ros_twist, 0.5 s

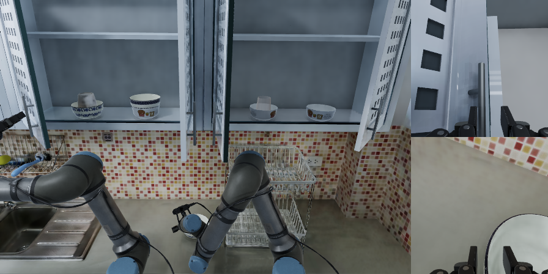R 447 120 70, 75 21 -62, 40 -90 18, 31. L 171 657 757, 1 -88 47, -100 -1 0, 28. Camera -774 10 1057, 93 -1 -37, -1 -100 0

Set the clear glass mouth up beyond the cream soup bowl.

right_twist: {linear: {x: -0.013, y: -0.003, z: 0.047}, angular: {x: 0.00, y: 0.00, z: 0.00}}
right_gripper: {position: 0.088}
left_twist: {linear: {x: 0.000, y: 0.000, z: 0.000}, angular: {x: 0.00, y: 0.00, z: 0.00}}
left_gripper: {position: 0.028}
